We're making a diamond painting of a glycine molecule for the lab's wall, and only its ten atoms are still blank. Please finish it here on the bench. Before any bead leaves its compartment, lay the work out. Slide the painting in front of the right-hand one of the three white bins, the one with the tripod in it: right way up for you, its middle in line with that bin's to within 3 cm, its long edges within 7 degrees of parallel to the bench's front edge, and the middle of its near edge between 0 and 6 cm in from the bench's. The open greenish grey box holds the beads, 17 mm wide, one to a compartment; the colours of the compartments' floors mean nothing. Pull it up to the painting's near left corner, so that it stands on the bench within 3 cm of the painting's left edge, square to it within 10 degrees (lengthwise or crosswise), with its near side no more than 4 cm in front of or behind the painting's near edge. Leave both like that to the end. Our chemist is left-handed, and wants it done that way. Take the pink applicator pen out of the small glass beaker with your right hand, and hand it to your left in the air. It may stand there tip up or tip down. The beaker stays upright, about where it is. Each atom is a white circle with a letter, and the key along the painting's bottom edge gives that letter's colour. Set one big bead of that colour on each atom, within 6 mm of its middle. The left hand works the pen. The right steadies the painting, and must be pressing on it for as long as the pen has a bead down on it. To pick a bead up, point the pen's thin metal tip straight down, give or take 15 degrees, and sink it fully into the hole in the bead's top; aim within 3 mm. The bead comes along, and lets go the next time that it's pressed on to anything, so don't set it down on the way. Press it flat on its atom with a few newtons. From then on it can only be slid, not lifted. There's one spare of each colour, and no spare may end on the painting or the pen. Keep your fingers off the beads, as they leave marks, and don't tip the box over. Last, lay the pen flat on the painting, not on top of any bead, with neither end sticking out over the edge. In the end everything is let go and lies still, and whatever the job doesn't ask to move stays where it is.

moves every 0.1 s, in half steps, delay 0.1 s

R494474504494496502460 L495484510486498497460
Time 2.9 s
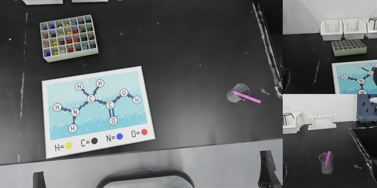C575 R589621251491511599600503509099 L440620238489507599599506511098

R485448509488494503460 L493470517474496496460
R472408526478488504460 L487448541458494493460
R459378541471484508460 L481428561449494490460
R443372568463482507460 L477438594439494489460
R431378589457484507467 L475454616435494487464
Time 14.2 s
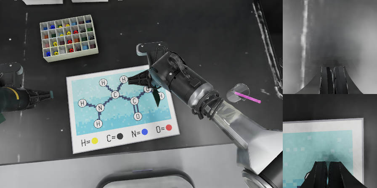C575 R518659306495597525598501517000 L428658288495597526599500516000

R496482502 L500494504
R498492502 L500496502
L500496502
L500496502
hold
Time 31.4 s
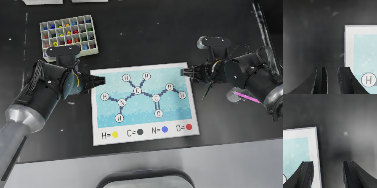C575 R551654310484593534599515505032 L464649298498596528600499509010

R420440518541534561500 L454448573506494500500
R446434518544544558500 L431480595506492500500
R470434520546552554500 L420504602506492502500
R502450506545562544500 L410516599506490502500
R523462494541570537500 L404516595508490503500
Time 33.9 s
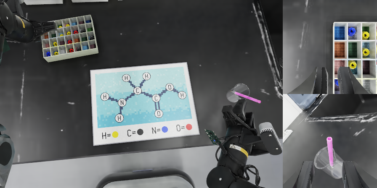C575 R580640280548532582563553443032 L430645333492592539598500521010

R502494500
R504494500
R504494500
R504494500
R504492500
R504492500
R504492500
R511496513504508498500 L502516498
R520502524504516498500 L502528498
R523504534504518500500 L502538496
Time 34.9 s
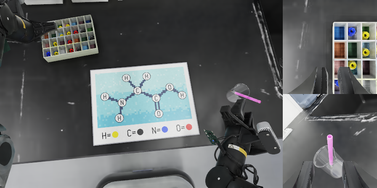C575 R580641281548532582564551442032 L430646333492592539598500521010

R523502538506518502500 L502538496
R523504538506512502500 L502532498
R521504536506508500500 L500524500
R519506534506504502500 L498514500
R516506531 L498508500
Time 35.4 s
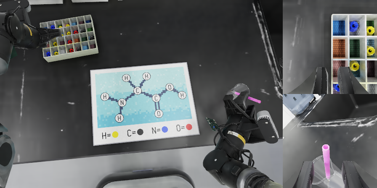C575 R585644287555530577560550437032 L431652333492592539598499521010

R508502523 L498506498
R503500514 L498504498
R499498510 L498504498
R497498508 L498504498
R498498506 L498504498
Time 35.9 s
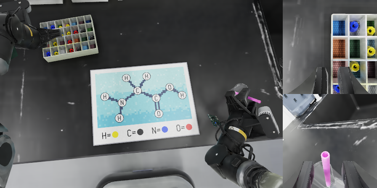C575 R587645290556529578560551438032 L431653333492592539598499522010

R498498506 L498504498
R500498504 L498510500
L498516500
L498520500
L498524500
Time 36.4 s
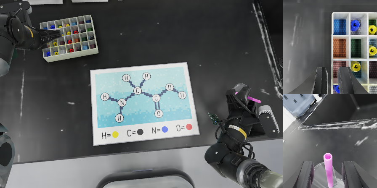C575 R587645290556529578559552438032 L431654332492592539598499522010

L498518500
L500514500
L500510500
R498504500 L500510500
R498504500 L500510500
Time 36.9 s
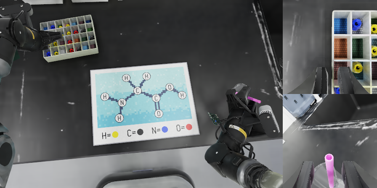C575 R587644290556529578559553438032 L430656332492592539598499522010

R498504500 L500510500
R498506500498500502469 L500506500498500498489
R498506500498500500469 L500502500500500498489
R498506500498500500484
R498506498498500500494
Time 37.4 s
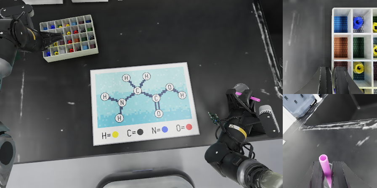C575 R586644291556529578558553439007 L430657332492592539598499522002

R498506498498498500494
R498504500498498500494
R498504500
R498504500
R498504500
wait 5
R502480494 L500492500
R503458490 L500484500
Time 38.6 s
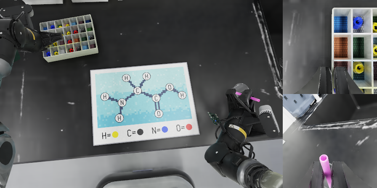C575 R586644291556529578558553438007 L430657332492592539598499522002

R507426487 L496476496
R512404481 L495470492
R501400486498496496494 L486472477500502502498
R488402495496490496494 L481476464
R438426527494466494494 L470480452502504502498
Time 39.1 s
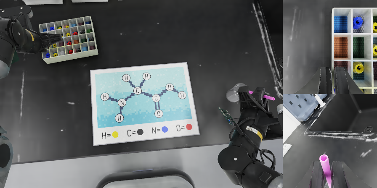C575 R587630288554530578559552439007 L430656329493593537598499521002

R392450554495442490494 L466482447
R353466563493424483494 L465484437504506502498
R333464561498416480494 L465486431504506502498
R328462549500414474494 L468490423504506502498
R329464535500414472494 L472492420504506500498
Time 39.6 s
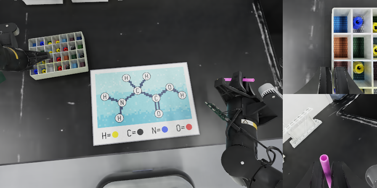C575 R566622297523532592582544464007 L423655315493593536598500519002

R332466519501416466494 L478496416504506500498
R335466507503418464494 L483498412502508500498
R344468492507420462494 L493502411502508500498
R353470481509422461494 L499504412500506500498
R366472470511424459494 L507506414500506500498
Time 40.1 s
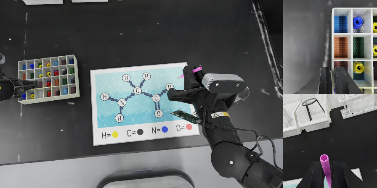C575 R534620299477535591596522516007 L419654294495592538599500514002

R375472462513426459494 L511508415
R389476455513428457494 L518512419498504500498
R399478452515430455494 L522514423
R416484449517432455494 L525516432496504498498
R426486448517434455494 L527516436
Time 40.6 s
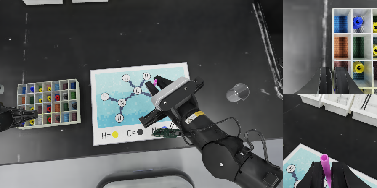C575 R512622290446545572576490564006 L422653276495592539599500511002

R442490449518438453494 L526518446
R452492450520440453494 L524520454
R465492455520444453494 L520520469
R475492460519446455494 L518520479494500498498
R484490469517456461494 L513520491494500498498
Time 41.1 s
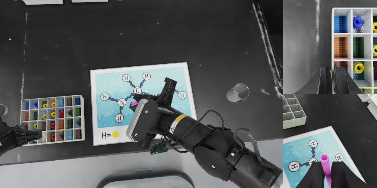C575 R503628279439562549530460587006 L426652266495591540600501510002

R490488475517464467494 L508520497494500498498
R493480485509480485494 L506520498492500497498
R492472493504492498494 L506520500492500497498
R490468497502498506494 L506520500492500497498
R488466499501500510494 L506520500492500497498
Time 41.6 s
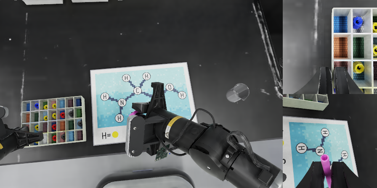C575 R504631275444571542502451587006 L427652265495591541599500510002

R488466499501502510494 L504520500492500497498
R488466499499502510494 L502514500
R490468499499504510494 L500506502
R494476498499502508494
R496484498500502506494
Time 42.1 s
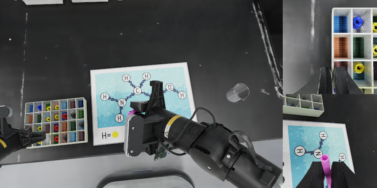C575 R503628275442570542502450587006 L428655264496593538599500511002

R498492500
R498496500
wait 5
L500504500
L500510500
L500512500
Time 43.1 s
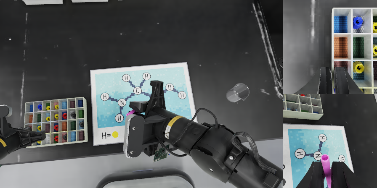C575 R502627275441569542504450587006 L428655265497593537599499511002

L500514500
L500514500
L502516498
L502514496
L502512494
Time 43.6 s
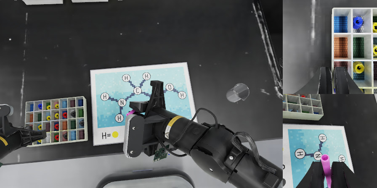C575 R502627275441569542504450587006 L427656266496592538599500511002

L503512492500502500514
L503512492500502500508
L503512492
L503512490
L503510490
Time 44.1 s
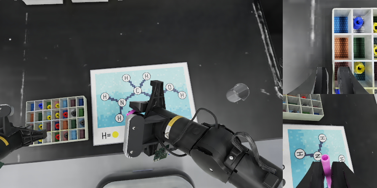C575 R502627275441569542504450587006 L427657266496592539599500510010

L503506492
L500504494
R500502500502496496494 L500496494
R500502498507492492494 L498486494
R500504496509488489494 L498468494
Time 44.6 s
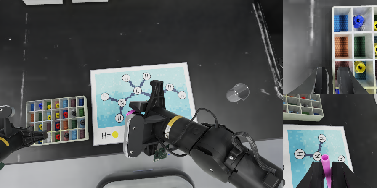C575 R502627275441569542504450587006 L427657265496592539599500510010

R500508494511486487494 L498450496
R502510494511486485494 L491426507504500504516
R502512494511484485494 L485410517509502511516
R504512494511484485494 L477406540524510528508
R504514494511484483494 L471406560535518545500
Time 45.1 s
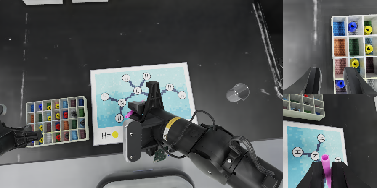C575 R502626275442569543495444583006 L427647265495591540600502509025

R505514492511486483494 L484402579548528550500
R505516492511486483494 L499392594558534551500
R504514494507490487494 L529386596563544545500
R504514496503494490494 L555384589563550539500
R506514496501496492494 L587386575562558531500
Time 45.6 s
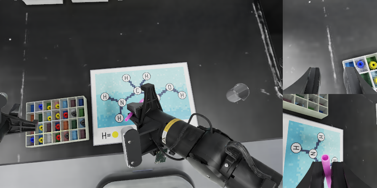C575 R502627274443570544484439577006 L426632279481572567594532492025

R506512496498496494494 L608386562560562525500
R504512496498496494494 L631392542555568518500
R506512498498496494494 L646396527551574516500
R504510498 L660410500543578511500
R504508500 L670424481536582507500
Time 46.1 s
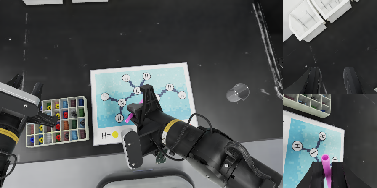C575 R502628273443571543481438576006 L448616289507544589579553468025

R504506502 L668442455526582504500
R504506502 L663456436520580502500
R502506502 L653472415512578503500
R502504502 L640484400506576502500
L620502399498570504500
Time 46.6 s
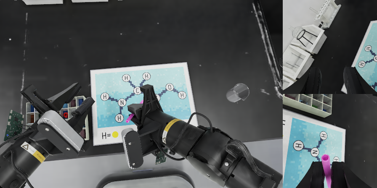C575 R502628274444571542481439577006 L480610278554534577547563439025

L604516402494564504500
L575530436494544502500
L554538470494528498500
L530524496496510496500
L513504507498500494500
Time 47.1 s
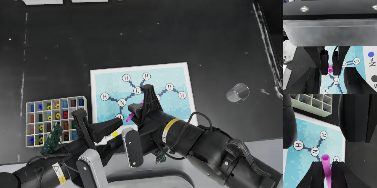C575 R502628274444571542481439577006 L498617262577541549516563424025

L505488510499496492500
L503486512499496492500
L503486512499494492500
L503486512499494492500
L503486510499496492500
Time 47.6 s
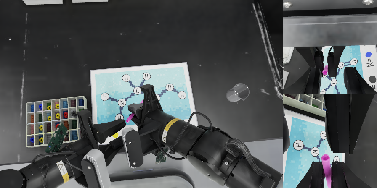C575 R502628274444571542481439577006 L499618262578540548515562423025

L501490508
L502492506
L502492504
L502494502
hold
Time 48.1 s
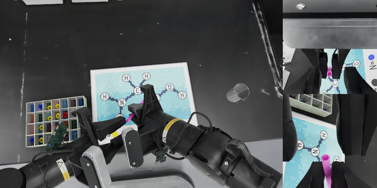C575 R502628274444571542481439577006 L499617263578539550518562423025

hold
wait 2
L505510510
L512520525
L516524529
L516524529
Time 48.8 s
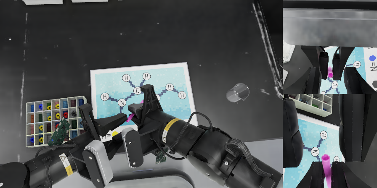C575 R502628274444571542481439577006 L500619266578539549519560422025

L512518523
L511514519506500502500
L505506510506500502500
L502500504506502502500
L502498498506502502500
